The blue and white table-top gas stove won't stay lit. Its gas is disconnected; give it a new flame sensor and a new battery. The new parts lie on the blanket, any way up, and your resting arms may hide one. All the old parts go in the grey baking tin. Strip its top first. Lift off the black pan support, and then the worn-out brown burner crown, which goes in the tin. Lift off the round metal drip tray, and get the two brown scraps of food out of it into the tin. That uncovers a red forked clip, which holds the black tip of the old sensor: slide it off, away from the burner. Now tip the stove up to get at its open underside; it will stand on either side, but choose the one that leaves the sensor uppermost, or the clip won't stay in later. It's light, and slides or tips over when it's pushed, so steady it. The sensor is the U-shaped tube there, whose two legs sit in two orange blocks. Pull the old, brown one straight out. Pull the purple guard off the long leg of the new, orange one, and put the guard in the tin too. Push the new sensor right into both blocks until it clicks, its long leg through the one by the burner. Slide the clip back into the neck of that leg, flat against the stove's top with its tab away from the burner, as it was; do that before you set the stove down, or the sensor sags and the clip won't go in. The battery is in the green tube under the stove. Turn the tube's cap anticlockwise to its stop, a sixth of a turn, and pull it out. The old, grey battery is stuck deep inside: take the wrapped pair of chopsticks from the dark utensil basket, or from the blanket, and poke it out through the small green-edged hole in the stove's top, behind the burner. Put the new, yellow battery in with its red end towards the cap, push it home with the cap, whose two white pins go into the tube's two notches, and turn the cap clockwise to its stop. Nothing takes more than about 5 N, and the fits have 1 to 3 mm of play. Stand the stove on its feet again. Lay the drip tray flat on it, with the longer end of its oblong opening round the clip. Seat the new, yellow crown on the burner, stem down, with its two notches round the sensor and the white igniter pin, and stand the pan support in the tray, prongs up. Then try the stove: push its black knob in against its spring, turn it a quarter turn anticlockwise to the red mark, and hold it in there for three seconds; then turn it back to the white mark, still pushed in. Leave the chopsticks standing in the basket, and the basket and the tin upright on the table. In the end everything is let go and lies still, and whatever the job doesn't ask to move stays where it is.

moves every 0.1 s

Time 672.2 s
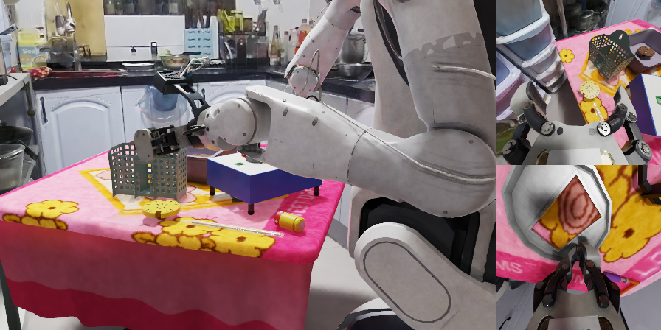C516 R533595595482598500494499600005e579471563 L458552469427526563565502576126e566542379

R498479500502489496505
R497490500503484495500
R499498500503483493505
R499498500503483493505
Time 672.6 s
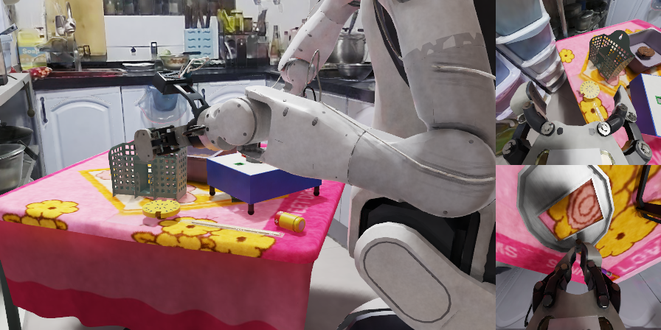C516 R533591594491600500471497596008e576468560 L458552469427526563565502576126e566542379

R498498500503483494508
R498498499503483494506
R498499499503482493508
R497499499503482493506
